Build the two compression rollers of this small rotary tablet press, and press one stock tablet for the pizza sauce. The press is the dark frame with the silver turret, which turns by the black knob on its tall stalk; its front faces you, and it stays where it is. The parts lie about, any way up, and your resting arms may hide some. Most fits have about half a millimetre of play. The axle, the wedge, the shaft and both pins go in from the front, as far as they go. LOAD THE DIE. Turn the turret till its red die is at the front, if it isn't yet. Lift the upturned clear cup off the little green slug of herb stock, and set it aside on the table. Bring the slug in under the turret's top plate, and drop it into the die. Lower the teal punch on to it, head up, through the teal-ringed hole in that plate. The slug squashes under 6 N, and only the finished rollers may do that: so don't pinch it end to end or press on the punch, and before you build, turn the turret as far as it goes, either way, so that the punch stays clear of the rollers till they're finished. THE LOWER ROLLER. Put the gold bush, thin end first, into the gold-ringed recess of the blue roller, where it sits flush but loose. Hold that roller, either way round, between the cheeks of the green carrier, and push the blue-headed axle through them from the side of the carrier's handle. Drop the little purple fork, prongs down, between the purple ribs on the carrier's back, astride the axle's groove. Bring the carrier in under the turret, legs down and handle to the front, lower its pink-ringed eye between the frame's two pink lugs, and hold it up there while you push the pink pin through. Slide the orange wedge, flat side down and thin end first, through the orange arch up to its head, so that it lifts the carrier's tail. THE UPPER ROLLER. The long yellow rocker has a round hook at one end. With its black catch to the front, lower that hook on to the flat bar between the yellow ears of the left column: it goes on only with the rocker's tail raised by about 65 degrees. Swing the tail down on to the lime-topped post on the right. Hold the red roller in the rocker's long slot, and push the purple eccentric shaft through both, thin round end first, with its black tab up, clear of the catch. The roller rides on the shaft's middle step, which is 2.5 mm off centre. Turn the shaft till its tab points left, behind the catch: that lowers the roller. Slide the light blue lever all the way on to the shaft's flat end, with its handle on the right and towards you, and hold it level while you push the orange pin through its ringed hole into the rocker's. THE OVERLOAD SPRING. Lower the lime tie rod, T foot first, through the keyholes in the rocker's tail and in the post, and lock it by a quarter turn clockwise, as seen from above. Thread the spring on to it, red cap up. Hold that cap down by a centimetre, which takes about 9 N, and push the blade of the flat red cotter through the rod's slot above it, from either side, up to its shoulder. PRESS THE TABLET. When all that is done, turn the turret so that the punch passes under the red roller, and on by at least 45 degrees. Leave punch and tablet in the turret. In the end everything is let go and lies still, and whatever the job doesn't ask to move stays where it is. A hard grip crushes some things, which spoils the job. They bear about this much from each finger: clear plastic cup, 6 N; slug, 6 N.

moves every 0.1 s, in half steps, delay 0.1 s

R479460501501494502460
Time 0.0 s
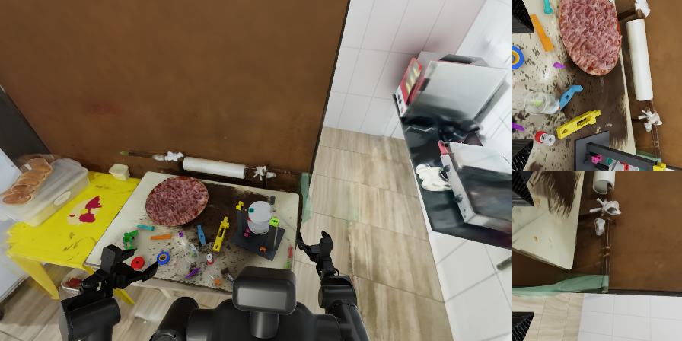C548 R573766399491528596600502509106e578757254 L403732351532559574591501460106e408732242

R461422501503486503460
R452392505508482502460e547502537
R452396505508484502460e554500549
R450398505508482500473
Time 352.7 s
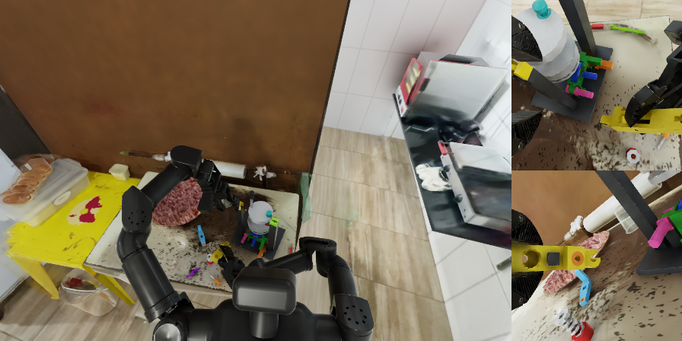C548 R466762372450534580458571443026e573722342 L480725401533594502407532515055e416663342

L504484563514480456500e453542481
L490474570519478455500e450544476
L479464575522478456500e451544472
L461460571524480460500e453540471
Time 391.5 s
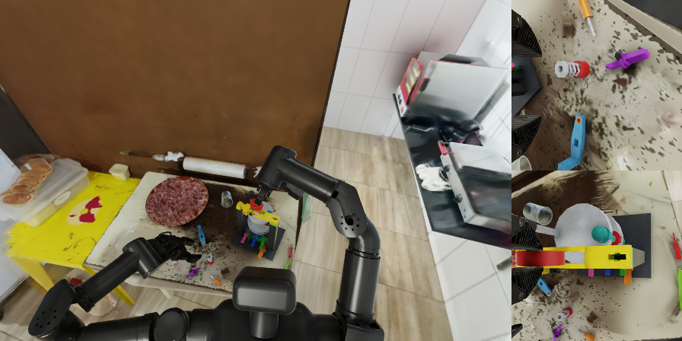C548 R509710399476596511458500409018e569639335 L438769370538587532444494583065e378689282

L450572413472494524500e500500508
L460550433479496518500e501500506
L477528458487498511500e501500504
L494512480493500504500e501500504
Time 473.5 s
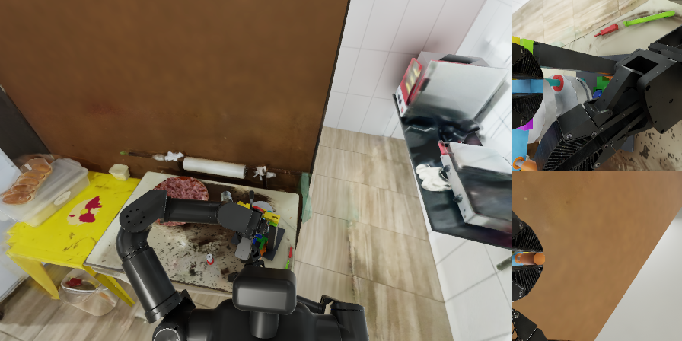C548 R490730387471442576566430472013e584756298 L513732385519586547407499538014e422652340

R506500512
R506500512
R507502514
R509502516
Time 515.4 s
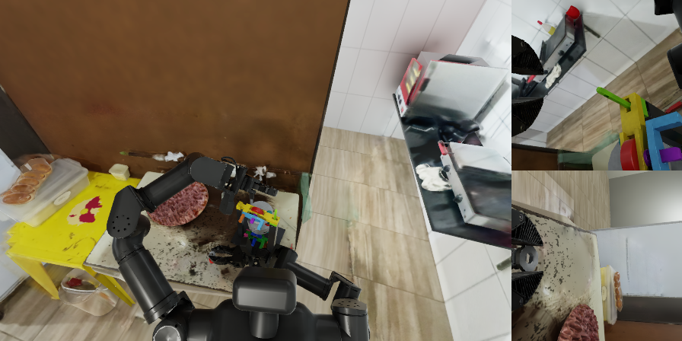C548 R455770369403520517519510598027e590747313 L525690398574564523444540572025e417655339

R519476490494496507490
R519478488492496508490
R519478488492498508490
R519478488492498506490
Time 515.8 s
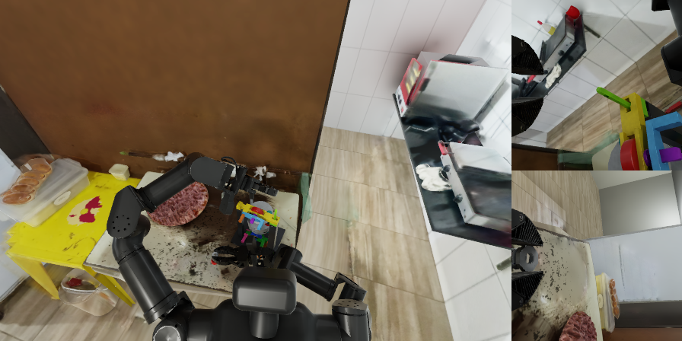C548 R459767367402516513516517597027e594747312 L525690398574564523444540572025e417655339

R512484493497498505490
R512484494497498505490 L495504497497502497532
R515482489494496507490 L489510493493502494532
R519478488492496508490 L485514493491500494524
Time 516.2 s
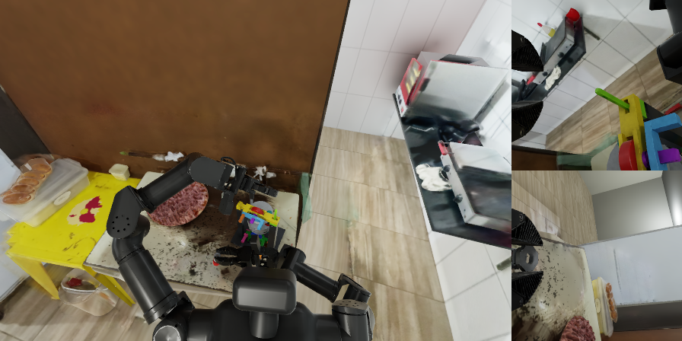C548 R462764365401513511514522597027e597746310 L524691398575563521445541572041e416656339

R521476488492498508490 L488514489489500493509
R521476488492498508490 L491512488489502493500
R519476488494496509490 L489514487489502495500
R519478488494496509490 L488514489491500496500
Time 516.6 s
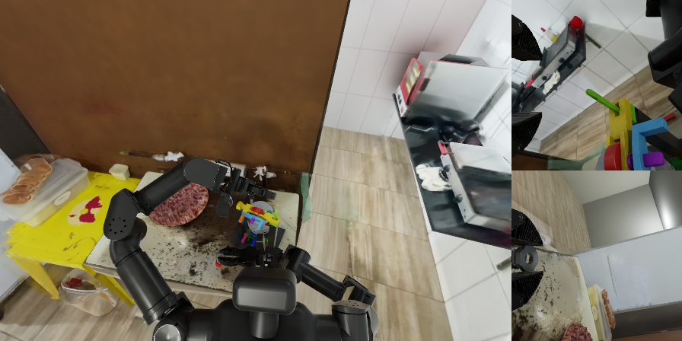C548 R466760362401508508510528595027e600746308 L522693396578561516447549569057e413659338

R519478488492498506490 L488514489491500494500
R521478488492498506490 L489514487489502493500
R519476488492496508490 L488514489489502493500
R519478488492496508490 L488512491489500495500
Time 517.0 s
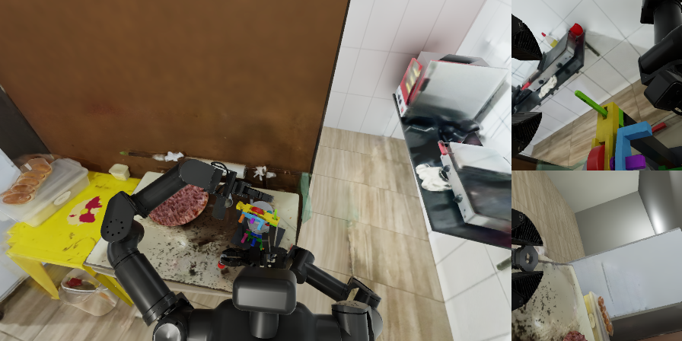C548 R470756360400504505506534594027e604745306 L519695394580559512450556566058e410662337

R521478488494498509490 L488514489489500495500
R521478488494498509490 L488514489491502494500
R519478488492496508490 L486514489491502494500
R512484494495498505490 L494510492495500497500
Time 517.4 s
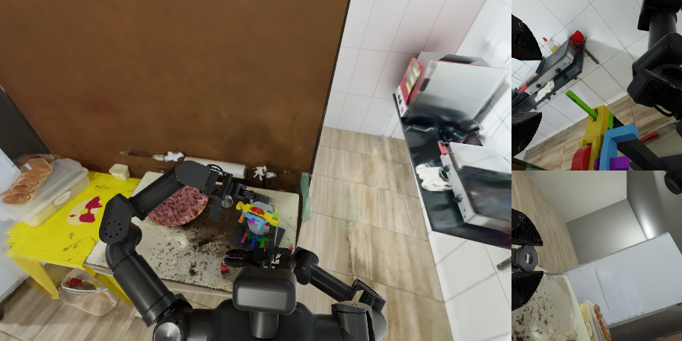C548 R474752357400499503502540592028e607744304 L517698392583556508452562562058e408664337

R512486494497498503490 L496508491493500496500
R517482490494498507490 L493510488491502496500
R521478488492498508490 L488514489489502495500
R521478488492496508490 L488514491489500493500
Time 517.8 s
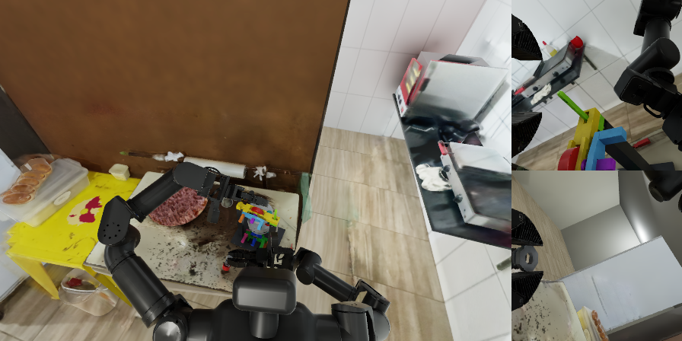C548 R477749356400495501499544590028e609743302 L515699390584554504455567559058e406666336

R521476488492496508490 L488514489489500493500
R521478490492498506490 L489514487489500493500
R517482490494498507490 L491512488491502496500
R519482490492496508490 L489514487489502493500
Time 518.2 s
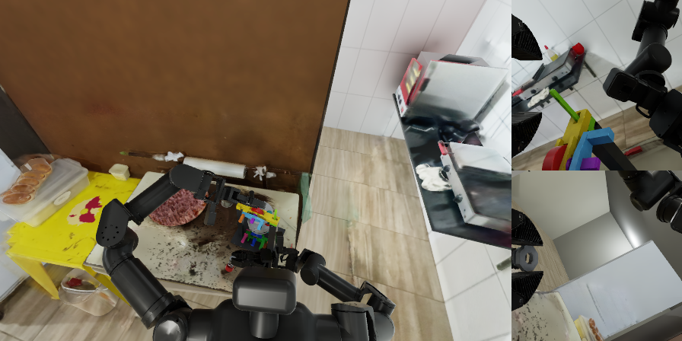C548 R482745354401490500495549587028e612741300 L513702388587550500458573554058e404669335

R520480492490496510490 L489512487487500493500
R522478495492496508490 L487516487487500493500
R522478493492496508490 L489514485488500491500
R522480493490496510490 L487518485487500493500
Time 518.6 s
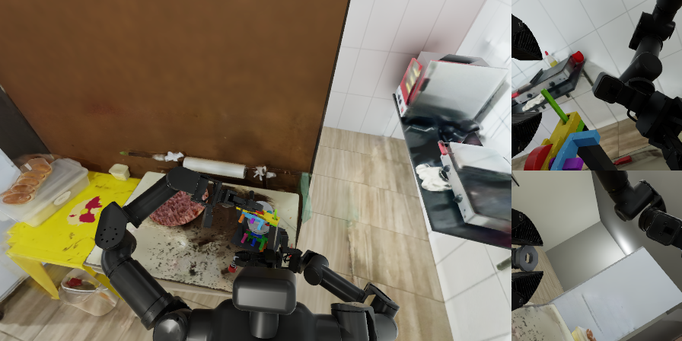C548 R486741352401484498489554583028e614740299 L510704386589545496462579548058e402672334

R518486494492496508490e503502486 L491514488491502494500
R517486496492496506490 L493512486489502493500
R520480501490496510490 L491512484488500491500
R525480500489496512490 L490514483486500491500
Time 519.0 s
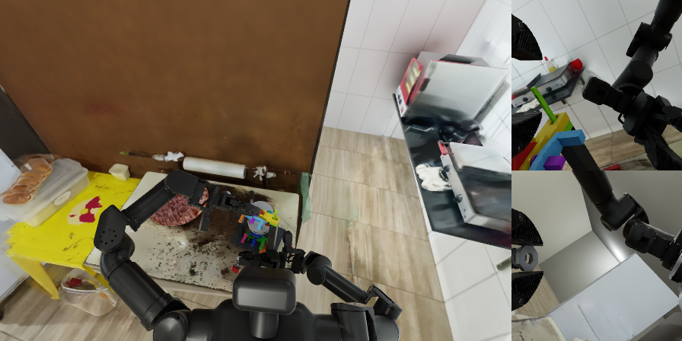C548 R490738351403477496483559579028e615740297 L508706383591540492467584542058e400675333

R525482500490496510490 L490516483486500491500
R521484499490496508490 L491514484488500491500
R520484501490496510490 L492514482488500491500
R524484502487496511490 L494512480486500491500
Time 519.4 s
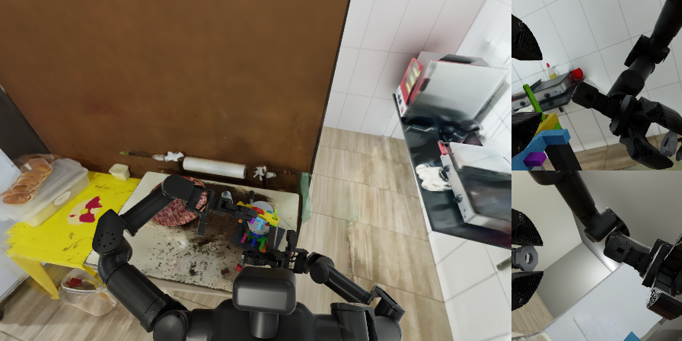C548 R494734350405470494476564573028e617739296 L506709380594533489472590534058e398678331

R526484502487494511490 L492514480484500488500
R524482503487494511490 L492514480484500488500
R516488504492498506490 L495512485489500493500
R518488504492498508490 L498510483490500491500
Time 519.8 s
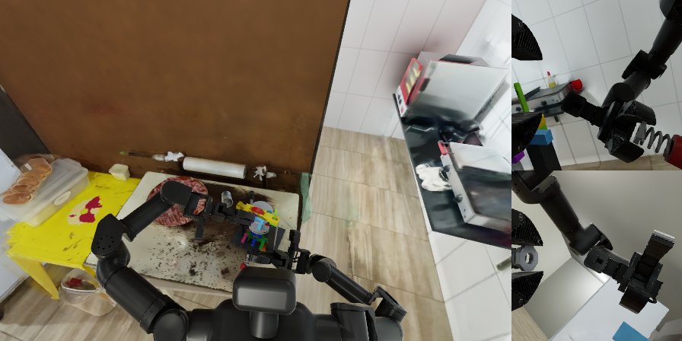C548 R499731351408462494468568566028e618738296 L504711377596525487479595525058e396682329

R523482505489494512490 L497508479487500487500
R525484506487494511490 L495514478485500486500
R525482508487494511490 L497514479484500488500
R525484508487494513490 L497514479484498488500
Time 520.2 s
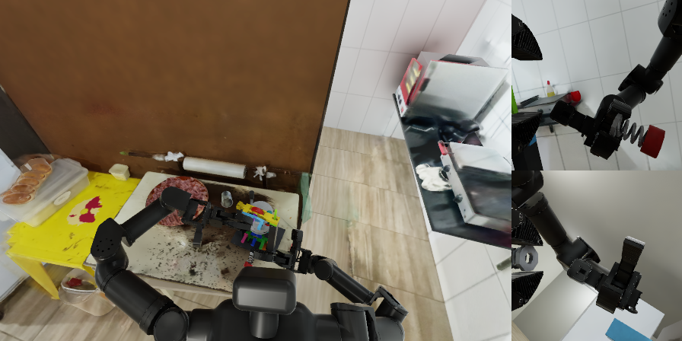C548 R503728351411455494460570559028e618738296 L503713373598515485487598516058e394685327

R524484510487494513490 L497512479485498486500
R522482509487494511490 L497512477485498486500
R522482509487496511490 L499512477484498488500
R522482509487496513490e495506497 L499512477485498486500
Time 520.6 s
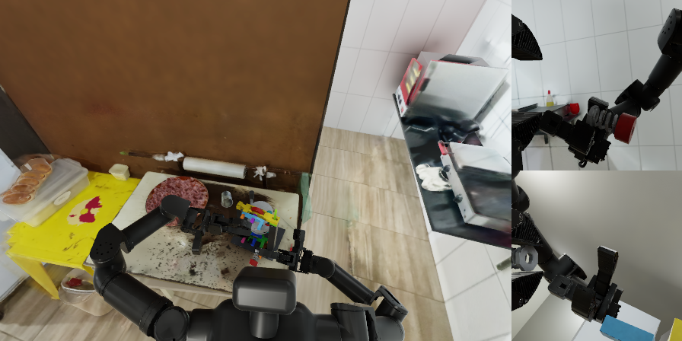C548 R508725353416446495451572549028e618737296 L503715369599504485497600506058e392689325

R525484508487494513490 L499510479487498487500
R525482508487494513490 L499512477485498486500
R522484509487494511490 L499510479487496487500
R522484509487494511490 L499512479487496487500
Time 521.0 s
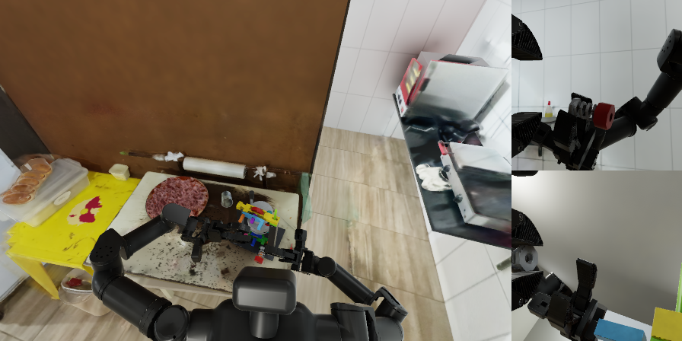C548 R513721354421439498443572540028e618738296 L502717365599493487507600496058e391692322

R523484507487494513490 L499508479485496486500
R523484507487494513490 L501510478485496486500
R521484507487494511490 L501508478487496487500
R511490505494498507490 L502510476485496484500
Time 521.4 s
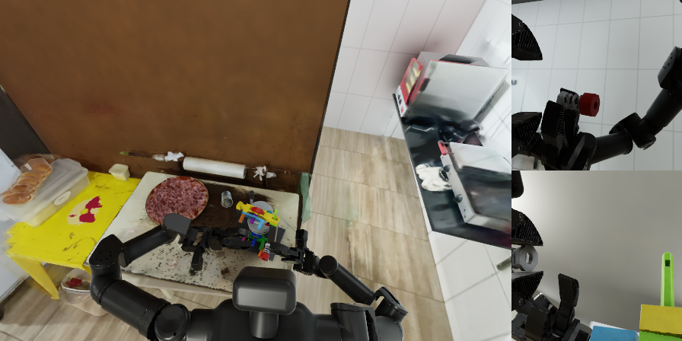C548 R518718356427432501435570530028e618738297 L502718361598482492517598487058e389696319

R504498501 L504512472484494482500
L505514470484494482500
L507512471486492480500
L508512473488492481500
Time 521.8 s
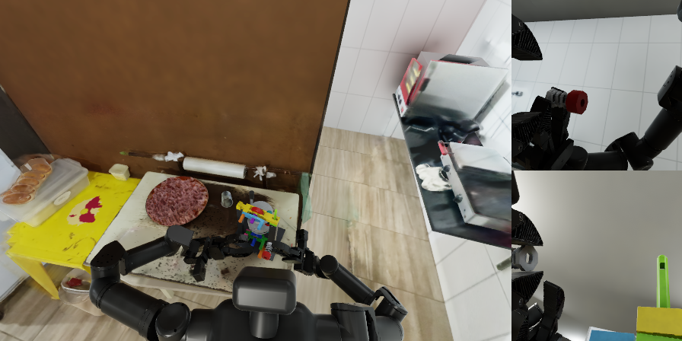C548 R519717356428430501433569528028e618737297 L502720356595469499530593478058e388699317

L509512471488494483500
L509510479491494488500
L510508482493494488500
L510506482494494488500
